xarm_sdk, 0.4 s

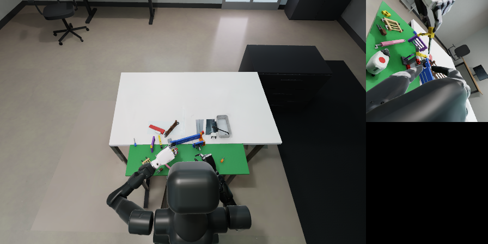R 369 -66 157, 51 83 -21, 59 -17 79, 15, tips 2 94 165, 2 130 184, -10 96 122, -27 101 119, -48 106 117. L 419 79 169, 77 -28 -57, 9 -84 53, 14, tips -4 106 162, -3 143 171, 7 110 114, 24 113 115, 42 111 114. Camera -88 40 1249, 56 -3 -83, -4 -100 1
right.set_servo_cartesian([369.0, -65.6, 156.7, 104.7, -35.3, 139.8])
right.set_gripper_position(133)
right.move_thumb(2.5, 94.1, 165.3)
right.move_index(1.5, 130.0, 183.7)
right.move_middle(-10.4, 95.9, 121.6)
right.move_ring(-27.3, 101.2, 119.3)
right.move_little(-47.8, 105.9, 117.5)
left.set_servo_cartesian([419.0, 79.3, 169.3, 137.2, -38.5, 36.3])
left.set_gripper_position(123)
left.move_thumb(-4.2, 106.5, 162.2)
left.move_index(-2.9, 142.5, 170.5)
left.move_middle(6.6, 109.7, 114.2)
left.move_ring(24.3, 112.5, 115.4)
left.move_little(42.3, 110.6, 113.6)

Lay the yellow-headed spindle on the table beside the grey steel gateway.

right.set_servo_cartesian([369.1, -65.4, 156.4, 104.7, -35.2, 139.8])
right.set_gripper_position(188)
right.move_thumb(2.5, 94.4, 165.1)
right.move_index(1.5, 129.6, 183.6)
left.set_servo_cartesian([433.0, 114.2, 121.3, 152.7, -60.0, 23.2])
left.set_gripper_position(0)
left.move_index(-2.9, 142.4, 170.5)
